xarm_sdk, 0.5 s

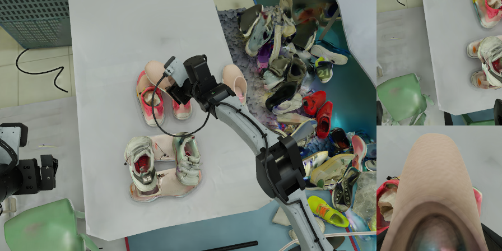R 587 40 173, 57 51 -64, 73 -67 12, 66. L 271 353 425, 50 0 -87, -1 -100 -1, 97. Camera 98 32 1052, 35 -3 -93, -7 -100 0
right.set_servo_cartesian([587.2, 40.3, 173.5, 169.4, -49.0, 55.4])
right.set_gripper_position(574)
left.set_servo_cartesian([271.2, 353.0, 425.3, -179.2, -29.7, -1.1])
left.set_gripper_position(841)

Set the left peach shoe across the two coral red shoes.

right.set_servo_cartesian([584.0, 55.4, 175.9, 167.3, -51.4, 59.6])
right.set_gripper_position(513)
left.set_servo_cartesian([271.2, 353.0, 425.3, -179.2, -29.7, -1.2])
left.set_gripper_position(850)
